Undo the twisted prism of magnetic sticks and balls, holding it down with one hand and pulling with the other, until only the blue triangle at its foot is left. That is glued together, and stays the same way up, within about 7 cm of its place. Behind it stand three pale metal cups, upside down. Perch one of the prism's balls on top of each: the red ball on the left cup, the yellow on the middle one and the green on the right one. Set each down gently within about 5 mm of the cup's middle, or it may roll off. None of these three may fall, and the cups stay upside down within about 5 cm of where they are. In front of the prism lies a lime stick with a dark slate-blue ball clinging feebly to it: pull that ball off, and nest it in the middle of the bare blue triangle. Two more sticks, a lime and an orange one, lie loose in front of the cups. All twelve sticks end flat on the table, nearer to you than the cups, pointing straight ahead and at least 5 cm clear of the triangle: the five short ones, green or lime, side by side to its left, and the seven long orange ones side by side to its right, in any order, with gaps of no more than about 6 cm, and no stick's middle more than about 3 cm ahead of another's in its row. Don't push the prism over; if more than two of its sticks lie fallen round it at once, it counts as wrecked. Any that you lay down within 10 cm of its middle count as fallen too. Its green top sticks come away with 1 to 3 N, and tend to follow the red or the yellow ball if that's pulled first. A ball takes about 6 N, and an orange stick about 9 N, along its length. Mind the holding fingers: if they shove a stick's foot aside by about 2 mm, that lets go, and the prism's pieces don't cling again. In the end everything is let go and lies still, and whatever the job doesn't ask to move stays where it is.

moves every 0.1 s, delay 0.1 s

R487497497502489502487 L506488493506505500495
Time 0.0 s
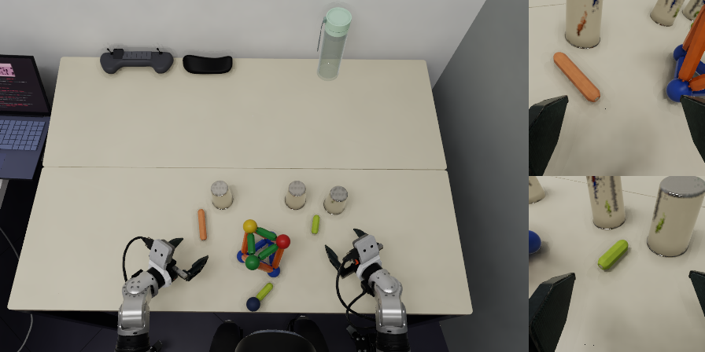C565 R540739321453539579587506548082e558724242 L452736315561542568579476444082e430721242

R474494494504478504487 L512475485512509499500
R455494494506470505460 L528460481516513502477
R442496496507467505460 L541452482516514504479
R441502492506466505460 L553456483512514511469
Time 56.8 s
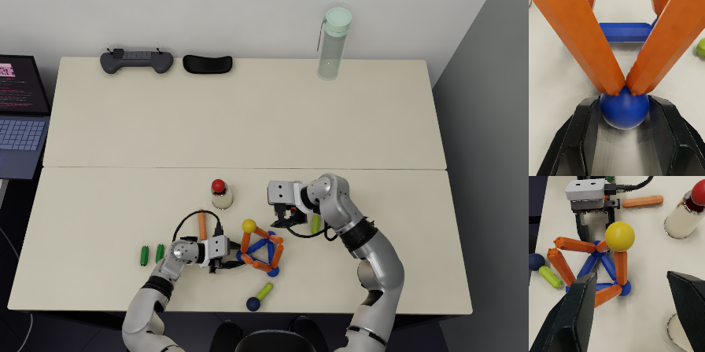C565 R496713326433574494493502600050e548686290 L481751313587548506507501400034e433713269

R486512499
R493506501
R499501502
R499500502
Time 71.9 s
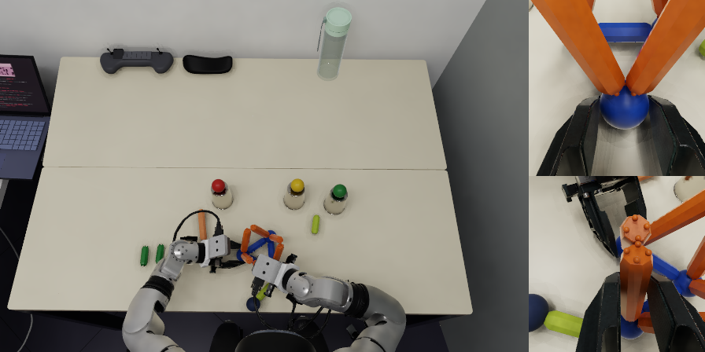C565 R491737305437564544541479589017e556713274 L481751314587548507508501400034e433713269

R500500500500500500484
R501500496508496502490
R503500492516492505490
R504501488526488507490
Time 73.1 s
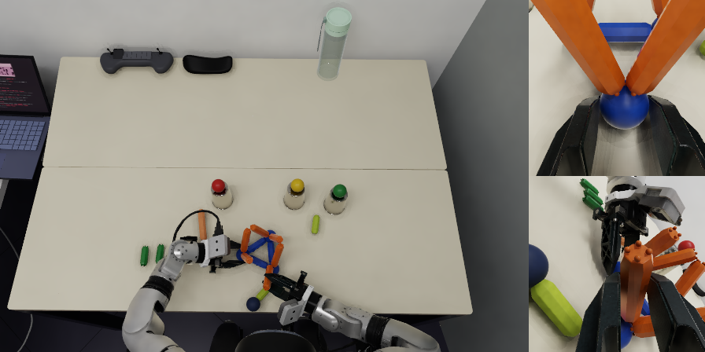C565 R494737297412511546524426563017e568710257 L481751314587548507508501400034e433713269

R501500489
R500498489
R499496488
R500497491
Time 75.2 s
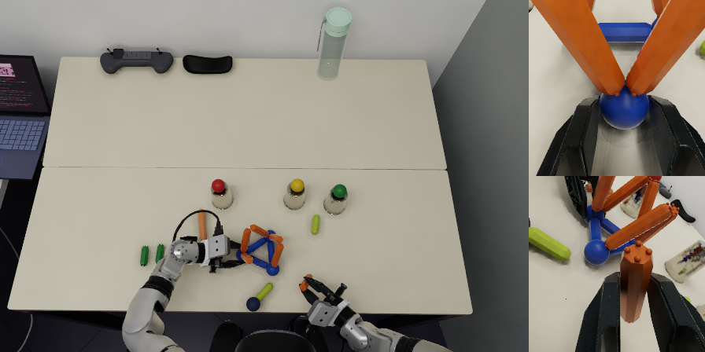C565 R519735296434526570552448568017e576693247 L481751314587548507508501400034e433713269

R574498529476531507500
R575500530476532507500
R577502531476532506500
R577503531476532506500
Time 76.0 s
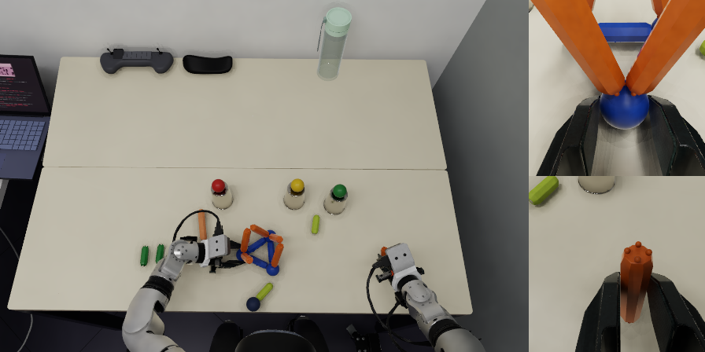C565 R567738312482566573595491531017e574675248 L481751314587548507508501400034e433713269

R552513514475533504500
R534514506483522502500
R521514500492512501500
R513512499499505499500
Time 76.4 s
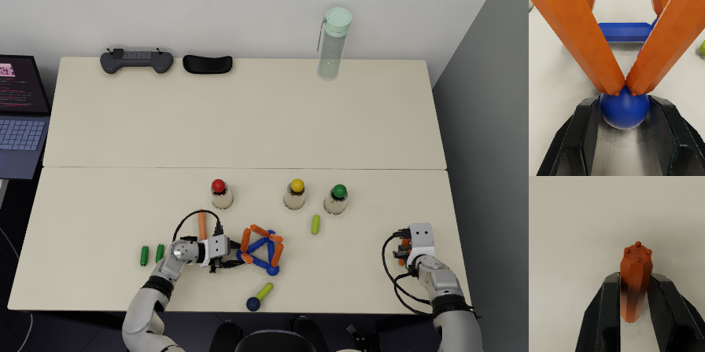C565 R580744316497582557600501504017e575684254 L481751314587548507508501400034e433713269

R508511504502503499500
R507512504502502498500e500516501
R508515501e500516500
R508510505502502498500
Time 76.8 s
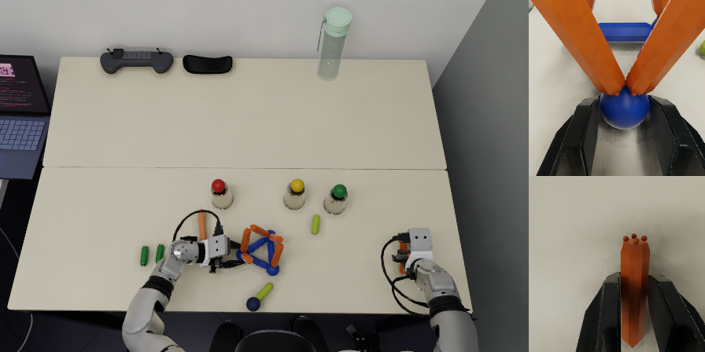C565 R581750314497583556600503502017e575688254 L481751314587548507508501400034e433713269

R509507508503502498500
R508505506502501498500
R508502504502501498500
R507498503502501498514
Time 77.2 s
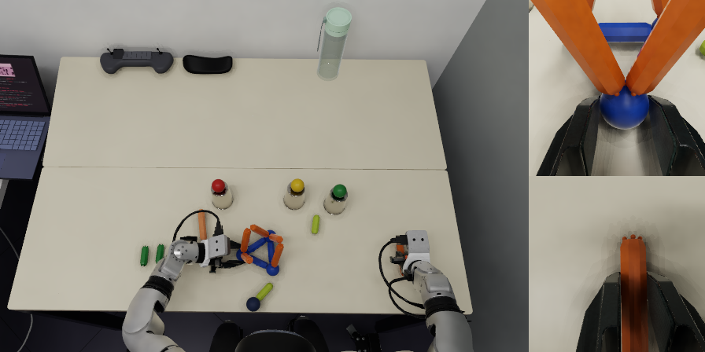C565 R581754315497583556600502501017e575692255 L481751314587548507508501400034e433713269

R506498503502502499511
R506498502501502499506
R505498502
R505498502
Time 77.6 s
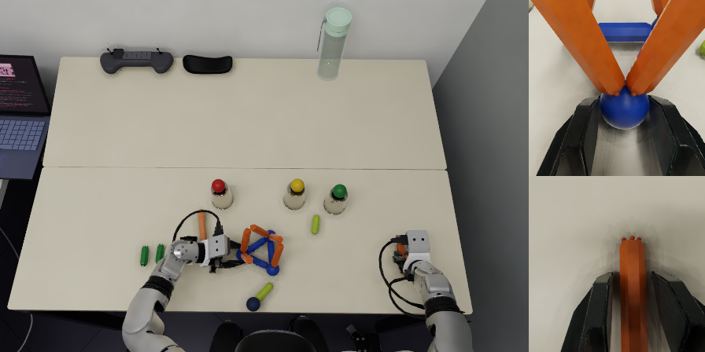C565 R581754315498582557600502502028e575692255 L481751314587548507508501400034e433713269

R505498502
R503498502
R501498502
R500498501
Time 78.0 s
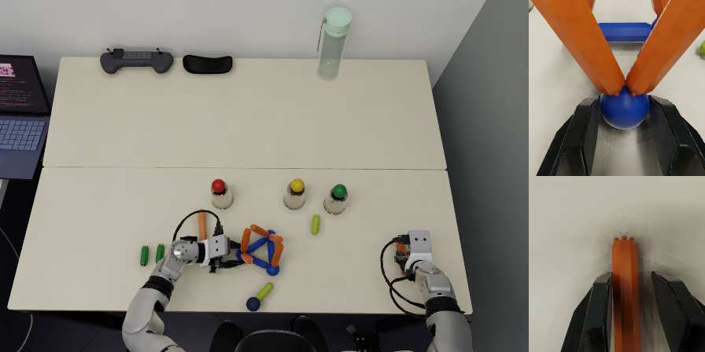C565 R583754315499582557600501500028e575692255 L481751314587548507508501400034e433713269

R500498502
R500498502
hold
hold
hold
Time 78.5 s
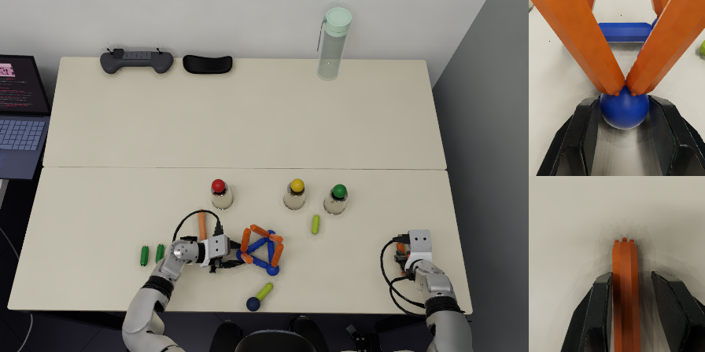C565 R583754316499582557600501500028e575692255 L481751314587548507508501400034e433713269

hold
R500493499
R500486498
R499478496
R497476495
R481476491501499503500
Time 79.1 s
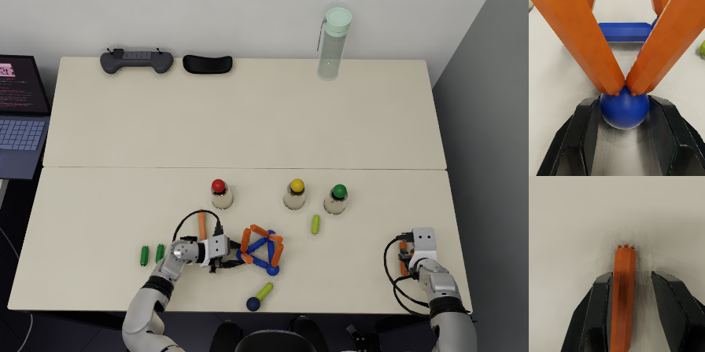C565 R584748316501581558600499500028e575688253 L481751314587548507508501400034e433713269

R465478487502498504500
R442480485506496508500
R427481486509495512500
R418484485511494514500
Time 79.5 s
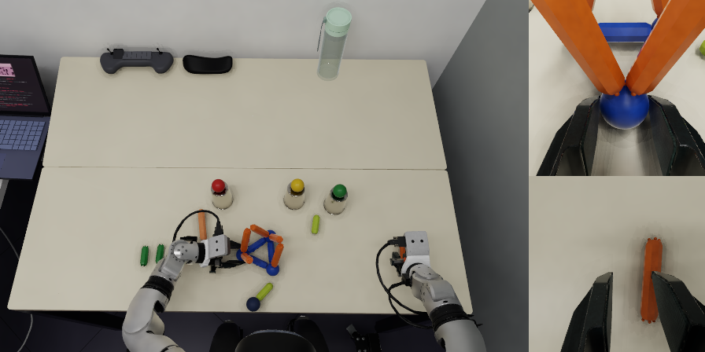C565 R573741311497579561600501503028e575679249 L481751314587548507508501400034e433713269

R417486485511495514500
R419489484511495514506
R422491482509496513506
R423493482509495512500
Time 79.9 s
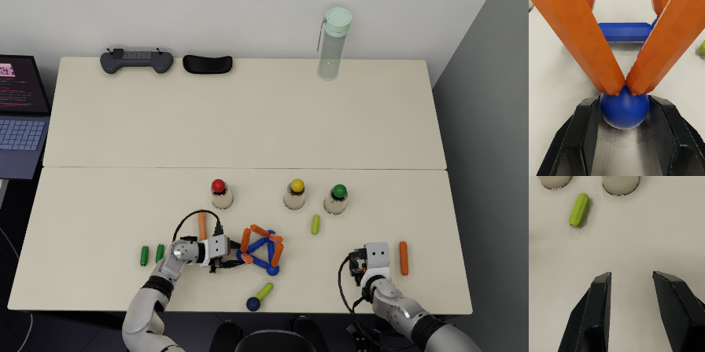C565 R545735308483568571598514510031e575679248 L481751314587548507508501400034e433713269

R424493482510494511500e498577508
R427495485510494509500e484585514
R431495487510494507500
R446500494507495503500
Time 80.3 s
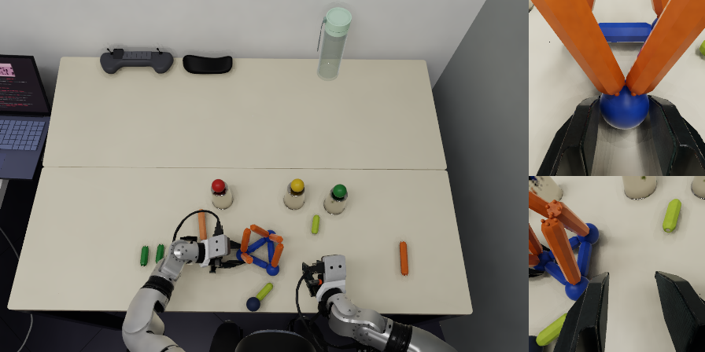C565 R521733305470557577595527517033e574700251 L481751314587548507508501400034e433713269

R459506496504496501500
R480508498
R490505496
R497503495
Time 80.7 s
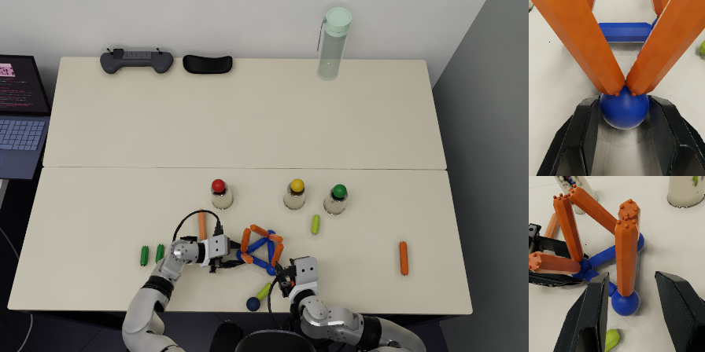C565 R505733306465549580593528523033e563716258 L481751314587548507508501400034e433713269

R496501495
R496500495
R496500495
R496500495
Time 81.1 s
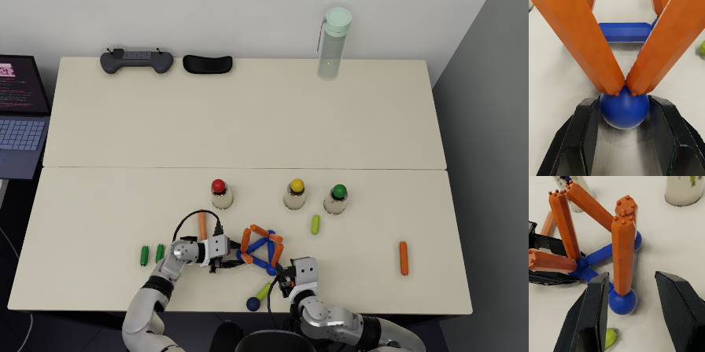C565 R505734306466549580593527523033e563717258 L481751314587548507508501400034e433713269

R497500496
R498500498
hold
hold
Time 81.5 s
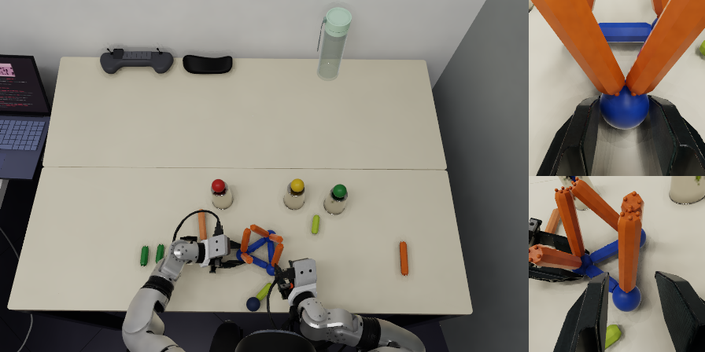C565 R505733305465549580593528524033e563717258 L481751314587548507508501400034e433713269

hold
R495506509
R491512518
R491515521
R494514519
R497508513
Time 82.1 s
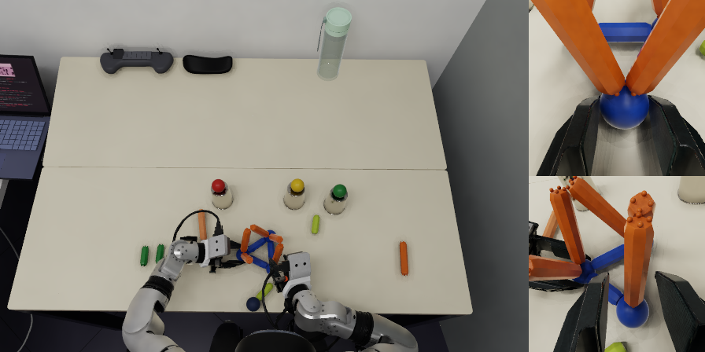C565 R502737309464549579592529524033e560719260 L481751314587548507508501400034e433713269

R499504509
R501501505501501499496
R500499503
R500498502
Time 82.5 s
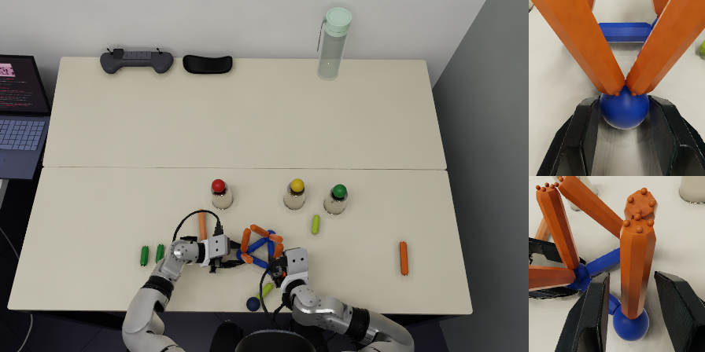C565 R501739311464550579593529524032e559719261 L481751314587548507508501400034e433713269

R501499502
R500498503
R500499502
R500499502500500500471
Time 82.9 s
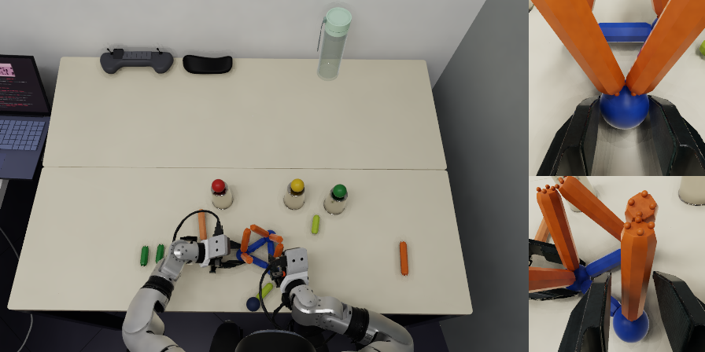C565 R501739312465550579593528524030e559719262 L481751314587548507508501400034e433713269

R501500500500500500471
R500500500500500500484
R500500500500500500485
R500500500500500500485
R504501500499504508490
R507502500499507516490
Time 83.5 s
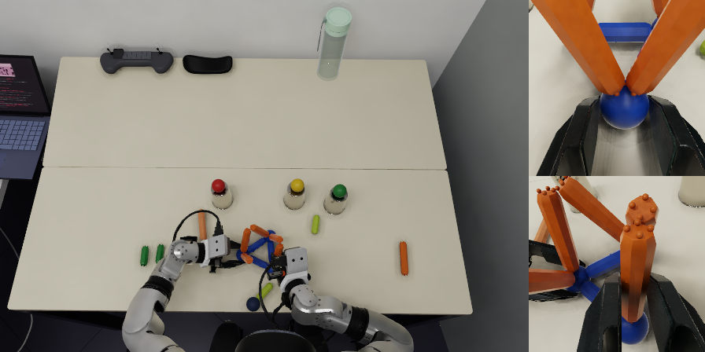C565 R501738312465549580593529523016e559720261 L481751314587549507508501400034e433713269

R510504499499511526490
R511505499498512530490
R512507498498513533490
R511507498497514533490
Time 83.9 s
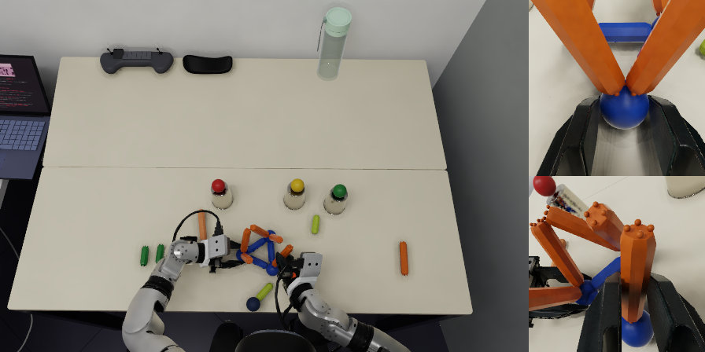C565 R504739312462538584582557511016e560722251 L481751314587549507508501400034e433713269

R510509497497514532490
R509509497497513532490
R507508497497509524490
R506506498497506517490
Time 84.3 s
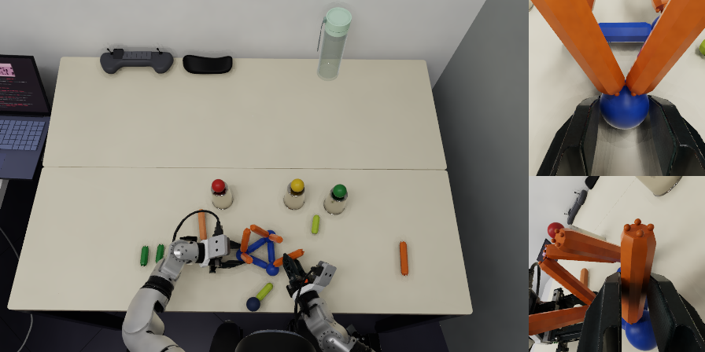C565 R508741311464525590559581501016e557725241 L481751314587549507508501400034e433713269

R506502499498503509490e498500490
R507499500499501505490e500499492
R507498500
R507497499
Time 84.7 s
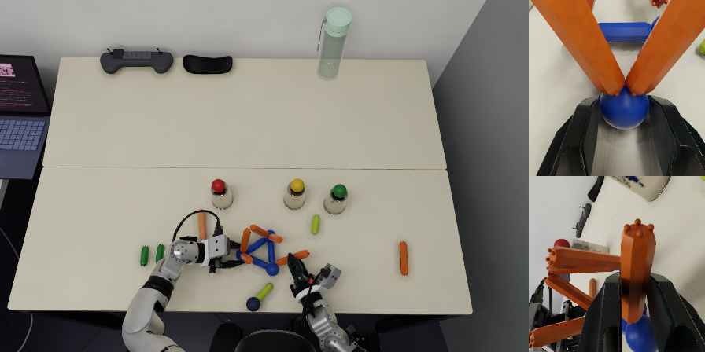C565 R511741312466521592547588497016e556725237 L481751314587549507508501400034e433713269

R504498498
R500499497
R498501497
R498501497
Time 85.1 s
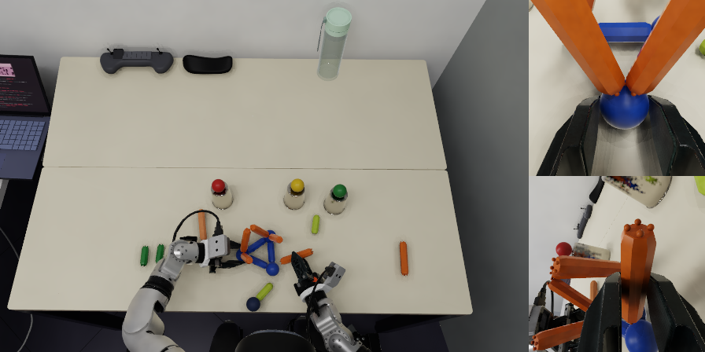C565 R512740312466521592547588498016e557724237 L481751314587549507508501400034e433713269

R498502497
R498502497
R499501497
R499501498
hold
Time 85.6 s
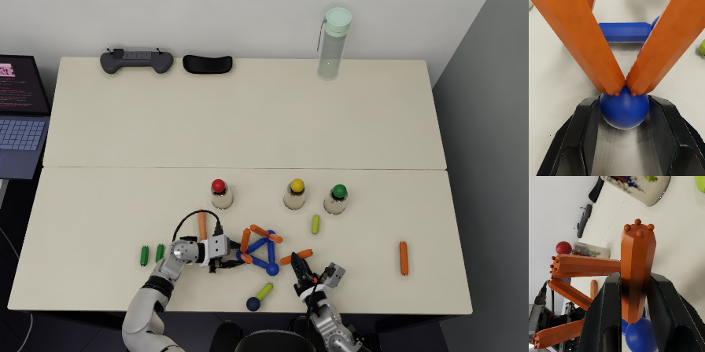C565 R512741312465521591546589497016e557724237 L481751314587549507508501400034e433713269

hold
R497502499
R494503498
R492504498
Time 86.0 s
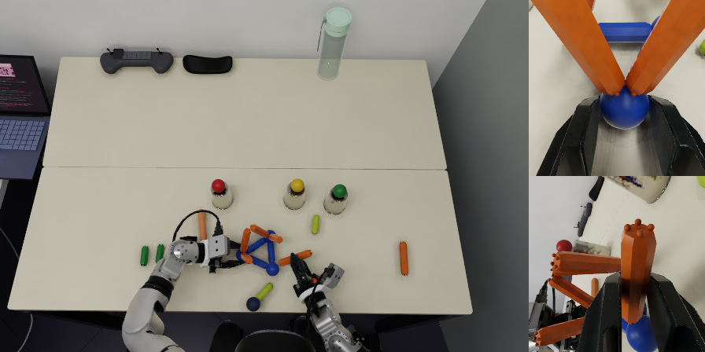C565 R511741311465521591545589497016e557724237 L481751314587549507508501400034e433713269

R492505498
R494505498500503504490
R496506498500505510490
R498505498500504508490
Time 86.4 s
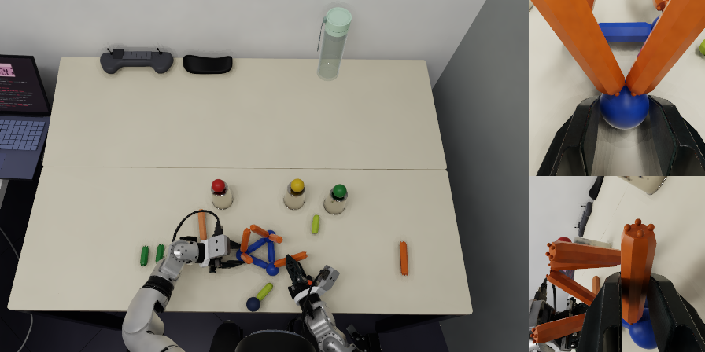C565 R509742311465521591543590496016e554726236 L481751314587549507508501400034e433713269

R498505498499502504490
R501503499
R503502499
R506501500
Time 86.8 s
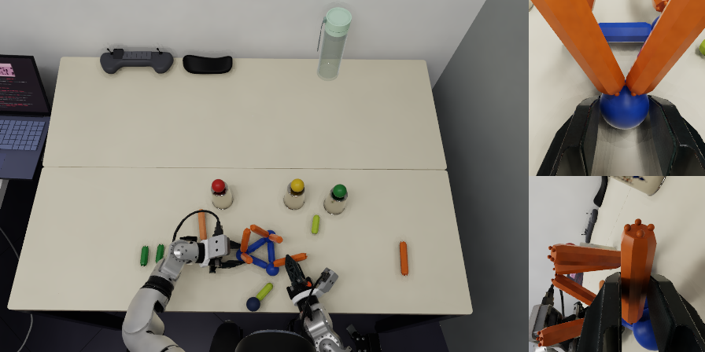C565 R509742311467517593536593496016e552727235 L481751314587549507508501400034e433713269

R508499501
R509498502
R510496503
R506497502
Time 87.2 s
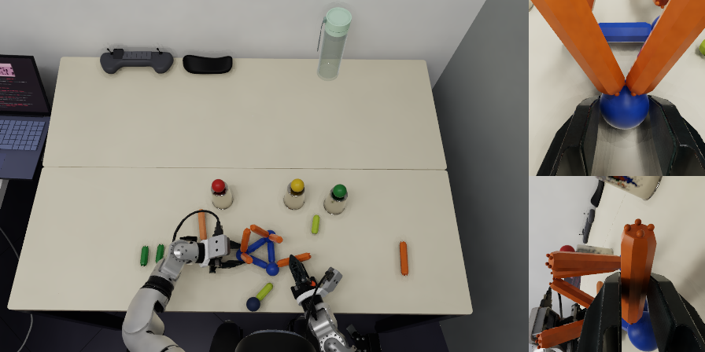C565 R511742311467519593537593494016e554726235 L481751314587549507508501400034e433713269

R503497501
hold
hold
hold
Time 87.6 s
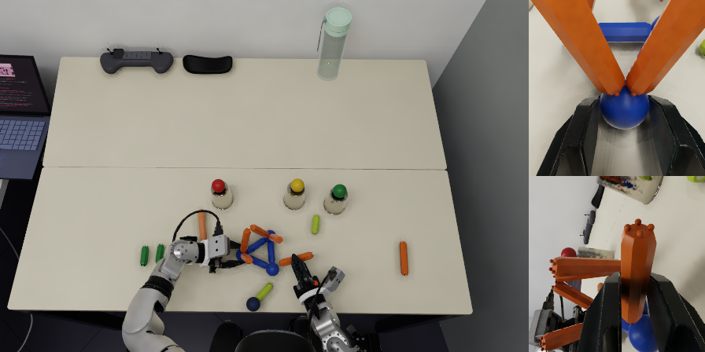C565 R512742311467519593536593494016e555725235 L481751314587549507508501400034e433713269

hold
R516498496497495489508
R531497491494490477500
R548495494492486470500
R554492500491487470500
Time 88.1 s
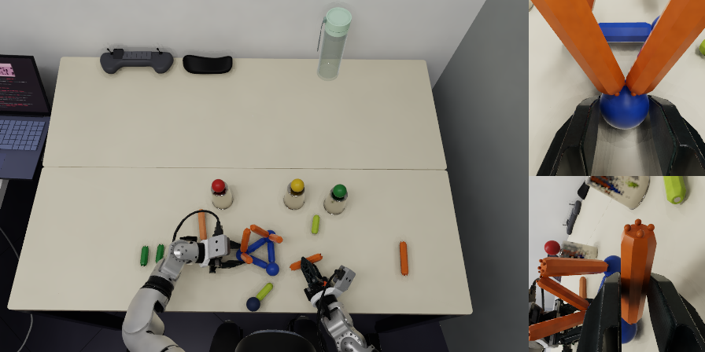C565 R520742309464530588554584493017e564717236 L481751314587549507508501400034e433713269

R562493507490488470500
R564493510490489471500e519441512
R568495514490491470500e509458509
R570496516490492469500
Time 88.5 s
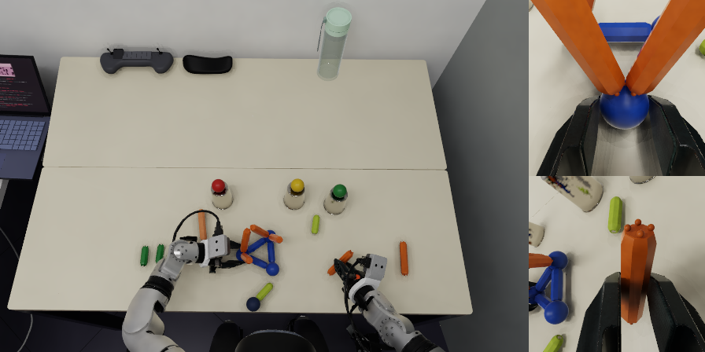C565 R541742308467556576582557494017e575695240 L481751314587549507508501400034e433713269

R571497517490493467500
R571500516490494466500
R561508511490496467500e499504517
R553516506489498467500e499514516
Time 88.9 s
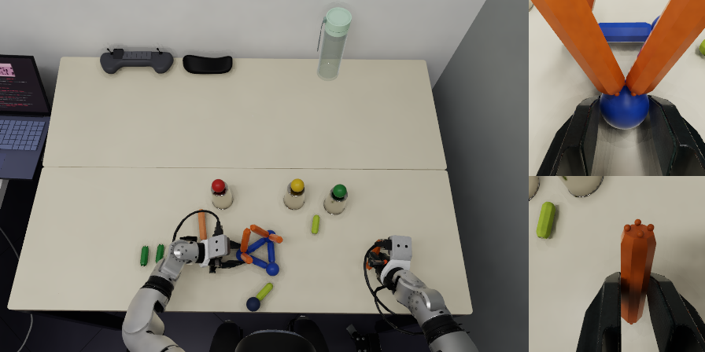C565 R559741312479573566596528499017e576686245 L481751314587549507508501400034e433713269

R535519502493500478500
R523517501497501488500
R514515501500502495500
R510512504502502497500
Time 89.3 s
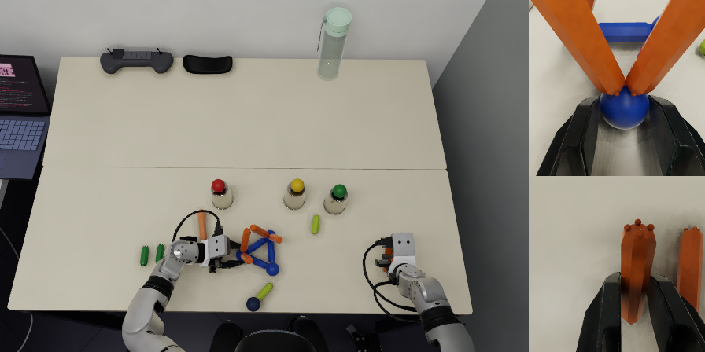C565 R570748312497582557600503502017e576692249 L481751314587549507508501400034e433713269

R509513503501502497500
R509515502500502498500
R509509504
R509504504501502498500
